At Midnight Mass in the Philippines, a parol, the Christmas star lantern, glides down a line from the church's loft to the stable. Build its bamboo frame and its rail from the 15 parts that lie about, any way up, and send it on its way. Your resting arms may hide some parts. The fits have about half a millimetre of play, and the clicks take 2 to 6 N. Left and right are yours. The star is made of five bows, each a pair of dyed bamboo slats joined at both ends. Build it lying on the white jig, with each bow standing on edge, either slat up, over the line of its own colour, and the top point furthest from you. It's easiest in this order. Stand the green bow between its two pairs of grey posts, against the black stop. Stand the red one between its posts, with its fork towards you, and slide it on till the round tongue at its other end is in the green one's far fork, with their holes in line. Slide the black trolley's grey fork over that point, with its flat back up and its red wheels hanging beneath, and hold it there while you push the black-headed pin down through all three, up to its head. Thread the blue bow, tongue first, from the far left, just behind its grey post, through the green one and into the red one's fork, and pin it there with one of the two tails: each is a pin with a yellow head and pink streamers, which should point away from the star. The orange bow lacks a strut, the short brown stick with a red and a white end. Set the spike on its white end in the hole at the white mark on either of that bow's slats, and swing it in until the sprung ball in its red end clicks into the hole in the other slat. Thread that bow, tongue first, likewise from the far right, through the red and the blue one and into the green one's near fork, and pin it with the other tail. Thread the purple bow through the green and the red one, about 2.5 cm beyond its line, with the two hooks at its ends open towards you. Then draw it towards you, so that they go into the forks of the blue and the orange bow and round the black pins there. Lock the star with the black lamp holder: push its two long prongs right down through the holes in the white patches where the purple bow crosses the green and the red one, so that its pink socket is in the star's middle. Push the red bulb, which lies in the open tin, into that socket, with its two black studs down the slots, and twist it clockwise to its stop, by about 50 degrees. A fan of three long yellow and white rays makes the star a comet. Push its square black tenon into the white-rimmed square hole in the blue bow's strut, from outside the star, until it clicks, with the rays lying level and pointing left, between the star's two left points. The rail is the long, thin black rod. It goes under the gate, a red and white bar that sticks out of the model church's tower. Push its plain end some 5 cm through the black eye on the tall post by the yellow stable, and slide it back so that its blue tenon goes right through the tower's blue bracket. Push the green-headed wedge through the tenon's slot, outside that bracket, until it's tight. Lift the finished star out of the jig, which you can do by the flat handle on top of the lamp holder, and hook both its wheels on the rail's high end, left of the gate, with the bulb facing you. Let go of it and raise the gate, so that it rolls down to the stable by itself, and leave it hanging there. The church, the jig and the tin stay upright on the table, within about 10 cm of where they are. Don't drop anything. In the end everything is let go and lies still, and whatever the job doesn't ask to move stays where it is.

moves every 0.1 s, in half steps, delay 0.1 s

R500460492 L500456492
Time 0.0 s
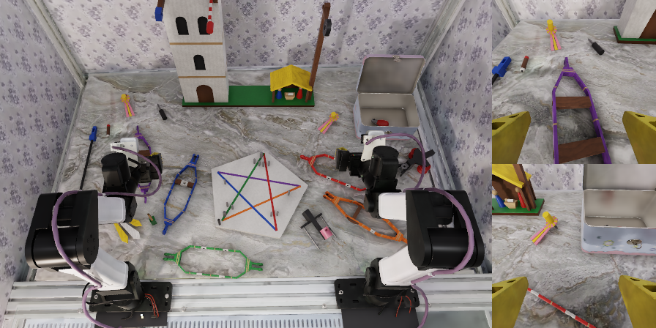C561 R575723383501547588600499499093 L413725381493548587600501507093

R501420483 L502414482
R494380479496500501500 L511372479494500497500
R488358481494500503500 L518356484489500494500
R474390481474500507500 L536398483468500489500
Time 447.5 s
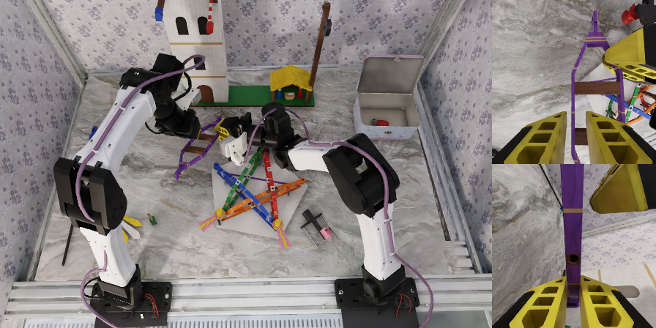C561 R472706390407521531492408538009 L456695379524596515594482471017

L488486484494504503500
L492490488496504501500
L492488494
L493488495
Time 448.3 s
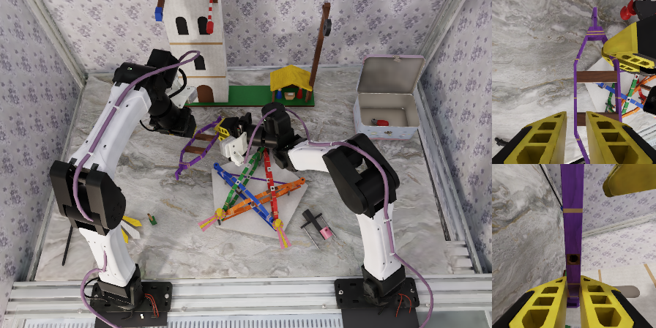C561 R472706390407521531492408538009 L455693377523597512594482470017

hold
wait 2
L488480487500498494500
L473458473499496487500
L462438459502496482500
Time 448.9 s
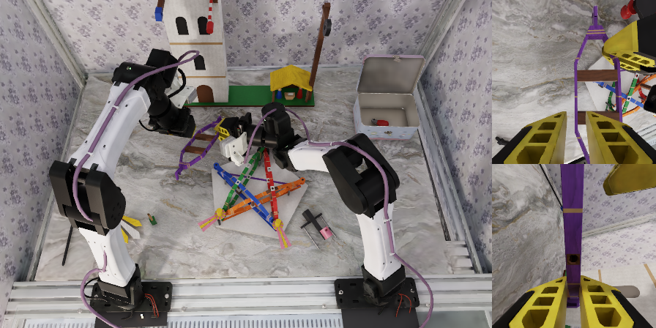C561 R472706390407521531492408538009 L453692376523596512594481471017

R530470524496512496492 L456414437504496475500
R560442548492524491492 L459404420505498471500
R576426550488530487492 L470448435500496473500
R587412553489534485492 L482496457492494477500
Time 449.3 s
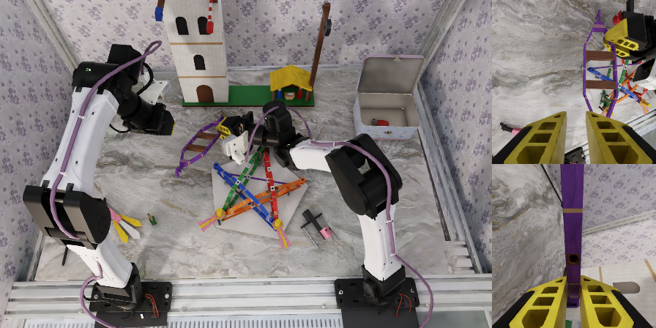C561 R477703392410524536492409541009 L443677368533592520593472475017

R583416549489532485492 L491538476488494481500
R558446531489522488492 L499546490486496485500
R561462522485522487492 L501556504491494490500
R570464517484524485492 L506560521496494493500
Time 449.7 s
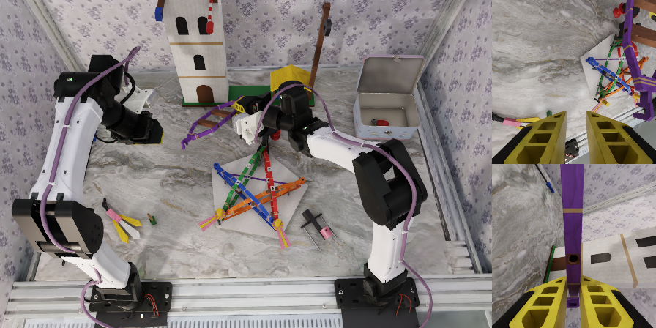C561 R487692398416529546494410544010 L440682364537592514592466482017

R583446519484528485491 L506580530496492496500
R569438516491522490491 L506564533499492496500
R573438509492522488491 L503572536497488497500
R579452501488524487491 L500586535496486498500
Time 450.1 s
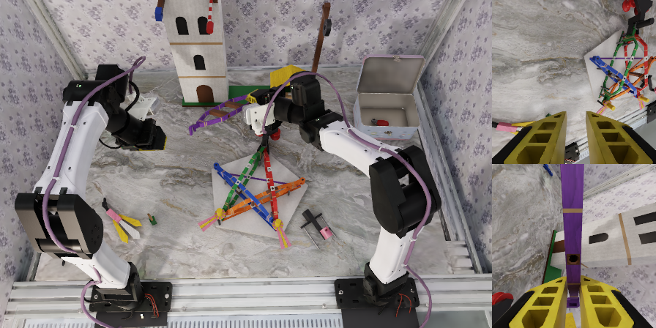C561 R497686401423535554495413549010 L440690365537592513592465483017

R591460495482526484491 L497606532492482500500
R595472497479528484491 L496616528490482501500
R591488495478526482491 L493614528491480502500
R585506492475526482491 L490612525493480504500
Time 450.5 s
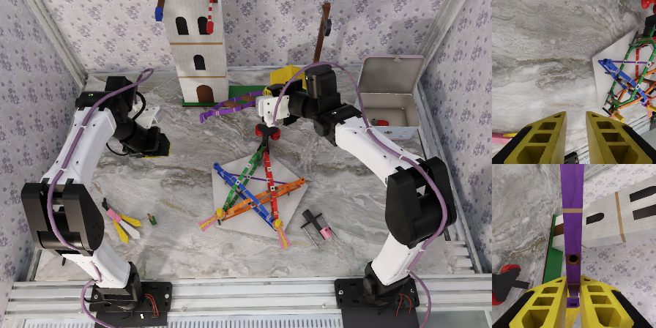C561 R509683401433544560496417556010 L440704366537593509593464490017

R580526489471524480491 L495612518493482504500
R577534486470522482491 L500614511494484503500
R576532485470522482491 L504612504496484501500
R579532479470522482491 L528598504503494492500
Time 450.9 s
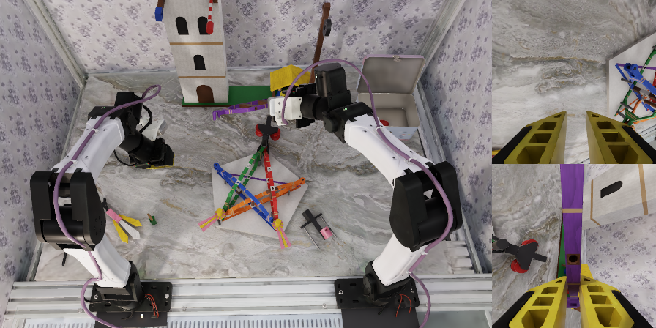C561 R520690400445559559495427568010 L439718366536593506593464498017

R582532474468524480491 L551582505509502481500
R573526473471520483491 L562564508512506478500
R575526466470520482491 L575546505514512471500
R578526458468520483491 L582534501516514467500
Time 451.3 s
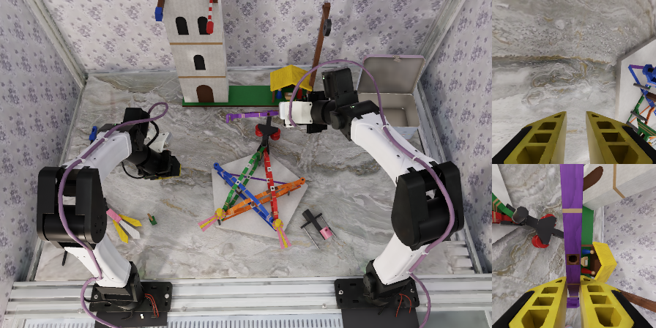C561 R530698397456571555496437578010 L444727365542590509591459494017

R572522461471520483491 L575526496511514468500
R576522452468520483491 L577518489513518467500
R577524445465520483491 L580512486514520465500
R572522445467518484491 L573514482513518467500
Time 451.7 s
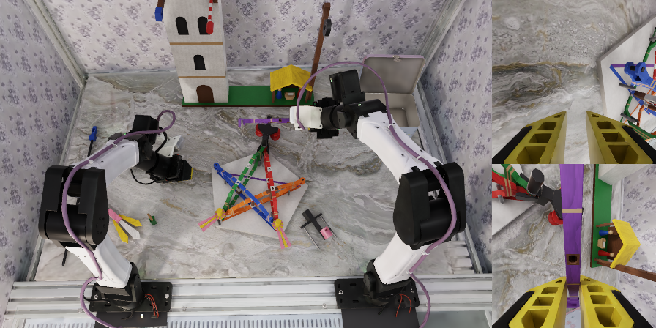C561 R539704393467581549499448586010 L453730363554584511584448485017

R573522438465520483491 L556508487510514475500
R574522430463520483491 L537502496508510482500
R568518429464518484491 L525502501508506488500
R571520421461518481491 L521504497505506490500
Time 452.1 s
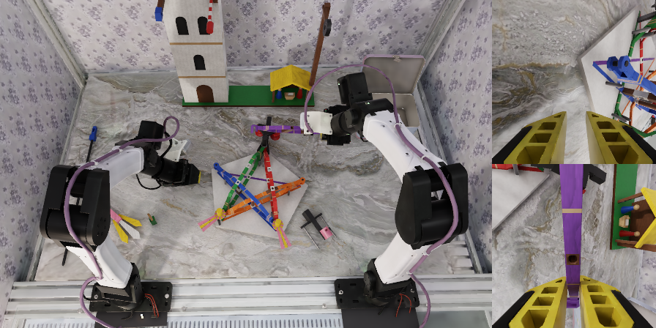C561 R549709387478589540504460592010 L458730362560579511579442480017

R574520413458518481491 L519506494503504492500
R567516414460516483491 L517508492502504493500
R569514407457516483491 L514508492500504494500
R569514398454516482491 L510504496
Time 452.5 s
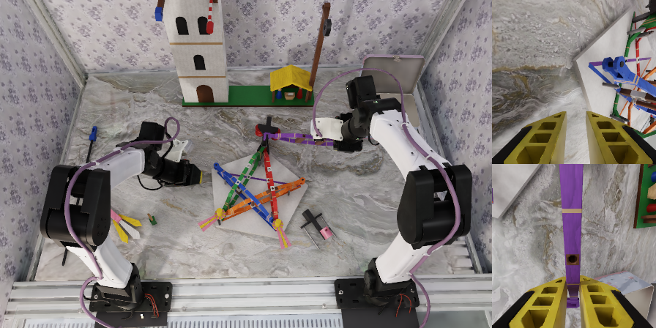C561 R558712381487595529509472596010 L459730362562578511578441478017

R555508409461512487491 L504502499
R549504411464512487491 L501504499
R545502410462510489491 L500506497
R547502403458512487491 L500506497
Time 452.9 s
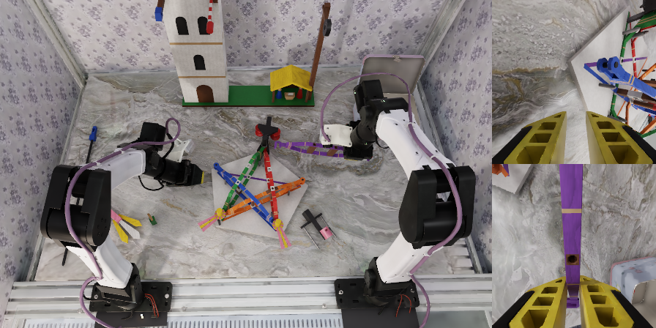C561 R565714374494598519513482597010 L460730362563577511577440477017

R550502397457512485491 L500506497
R534514407459510488491 L500506497
R516528414464508490491 L499504499
R509522427469506493491
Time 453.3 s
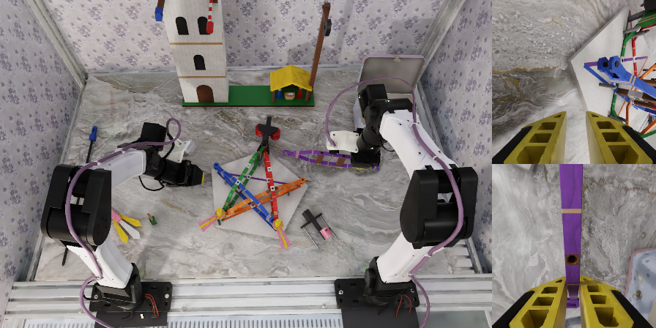C561 R569716367500600508517492598010 L460730362563577511577440477017

R500524441475504496491
R493520454479502498491
R488524460482500498491
R486522467485500498491
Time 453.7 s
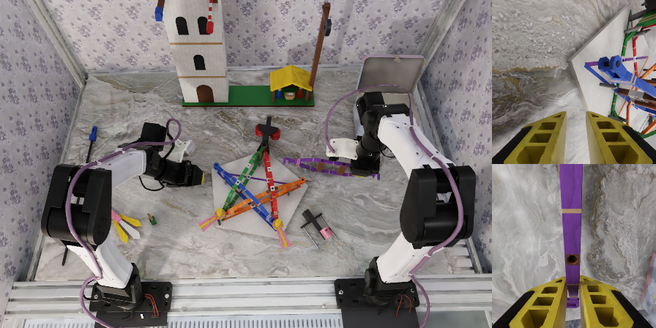C561 R569719363501600504520496598010 L460731362563577511577440477017

R488520473485500498491
R488518475485500498491
R488520475485500498491
R487524474485500498491
